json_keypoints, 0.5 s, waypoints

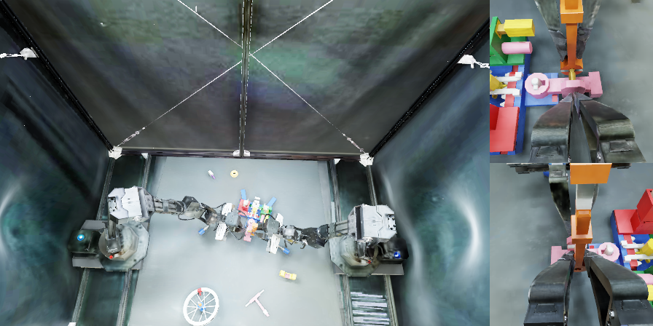R 61 -62 58, 20 84 -50, 97 -23 -1, 7. L 73 -13 34, -18 -78 -60, -97 23 -1, 0. Camera -202 5 1269, 43 -2 -90, 2 -100 3
{"right": {"points": [37.6, -162.6, 118.6, 48.2, -58.5, 58.3, 74.6, -64.8, 58.2]}, "left": {"points": [94.4, 80.7, 106.3, 62.9, -10.5, 34.3, 82.4, -15.2, 34.4]}}

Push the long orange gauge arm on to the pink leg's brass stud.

{"right": {"points": [40.8, -148.5, 119.1, 54.4, -45.1, 58.9, 73.9, -49.6, 58.8]}, "left": {"points": [94.5, 80.7, 106.4, 62.8, -10.5, 34.4, 82.8, -15.2, 34.5]}}
